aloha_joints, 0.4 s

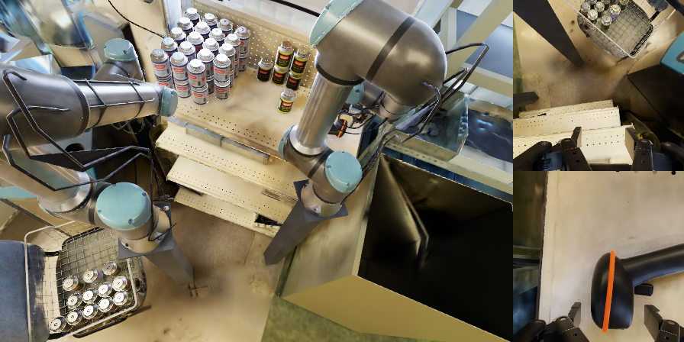R joints 36 -94 142 -139 -90 -23, 302 -499 35, 0 0 -100, 52 86 0, 75. L joints 65 -94 137 -132 -90 15, 378 272 65, 0 0 -100, 65 76 0, 57. Camera -298 107 876, 45 -20 -87, -22 -97 11
[1.129, -1.644, 2.385, -2.304, -1.574, 0.261, 0.65, 0.626, -1.633, 2.479, -2.420, -1.572, -0.403, 0.86]

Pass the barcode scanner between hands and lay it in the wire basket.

[1.129, -1.644, 2.385, -2.304, -1.574, 0.261, 0.65, 0.626, -1.611, 2.483, -2.438, -1.572, -0.403, 0.61]
